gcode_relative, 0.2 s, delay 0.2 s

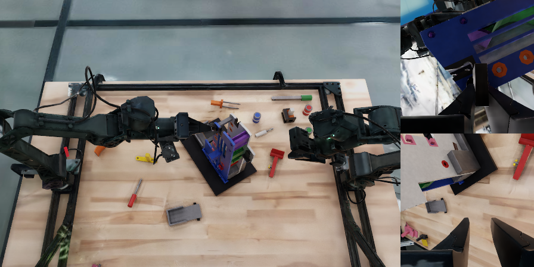R 9 -236 219, 2 58 -82, -3 -82 -58, 19. L 68 4 277, 9 -97 -20, 35 22 -91, 9. Camera -310 11 1041, 43 1 -90, 0 -100 -1

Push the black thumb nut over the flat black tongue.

T1 G91 G1 X0.0 Y0.0 Z0.0 A0.0 B0.0 C0.0 S19.6
T2 G91 G1 X-0.2 Y-0.3 Z1.6 A3.8 B-6.2 C-0.3 S0.0
